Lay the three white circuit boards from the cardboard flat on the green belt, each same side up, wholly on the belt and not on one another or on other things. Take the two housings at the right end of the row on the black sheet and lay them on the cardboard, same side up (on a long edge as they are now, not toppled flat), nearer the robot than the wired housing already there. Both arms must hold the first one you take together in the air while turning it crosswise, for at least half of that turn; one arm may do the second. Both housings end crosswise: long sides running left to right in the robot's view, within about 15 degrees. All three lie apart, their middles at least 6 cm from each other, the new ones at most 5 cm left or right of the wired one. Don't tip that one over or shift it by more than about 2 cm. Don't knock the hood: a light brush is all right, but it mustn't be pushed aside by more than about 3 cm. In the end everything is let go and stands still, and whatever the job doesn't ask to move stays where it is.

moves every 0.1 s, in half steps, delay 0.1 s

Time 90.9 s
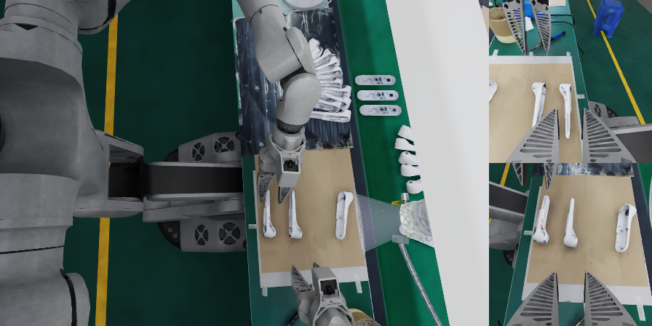C579 R539694218496594534599500511049e470581156 L517688262491581443400491503043e487602382 E500533

L498494498
L498494500
L498496500
hold
hold
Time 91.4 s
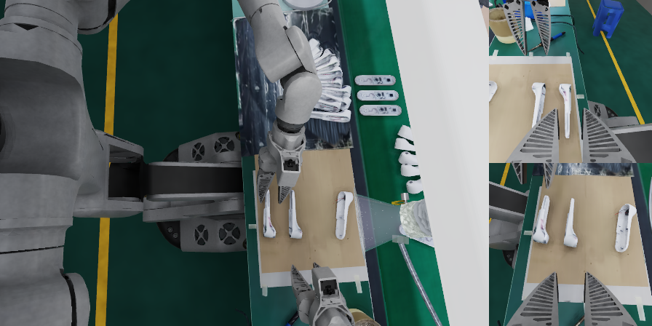C579 R539694218496594534599500511049e470581156 L517687262490581443401490503043e487602382 E500533

hold
hold
hold
hold
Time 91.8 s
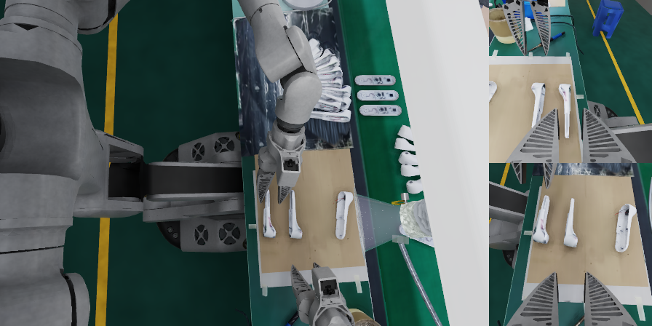C579 R539694218496594534599500511049e470581156 L516687262490581442401490503043e487602382 E500533

hold
hold
hold
hold
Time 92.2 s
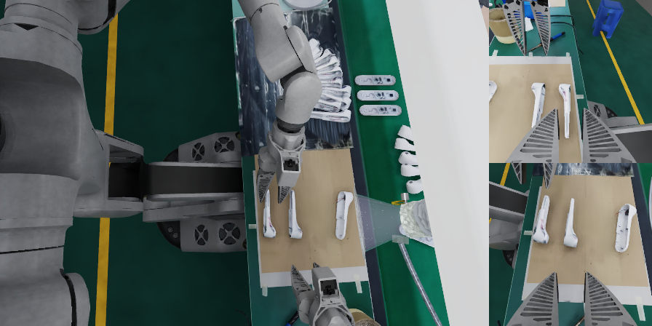C579 R539694218496594534599500511049e470581156 L516687262490581442401490503043e487602382 E500533

hold
hold
hold
hold
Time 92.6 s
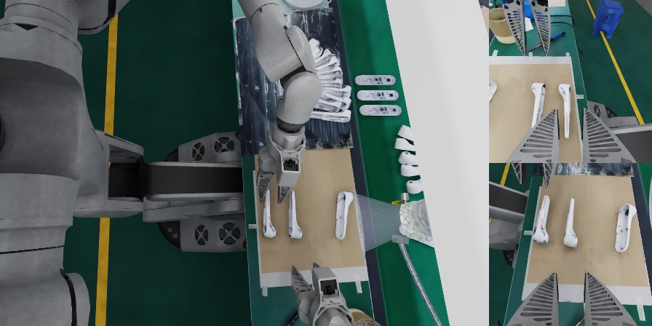C579 R539694218496594534599500511049e470581156 L516687262490581442401490503043e487602382 E500533

done
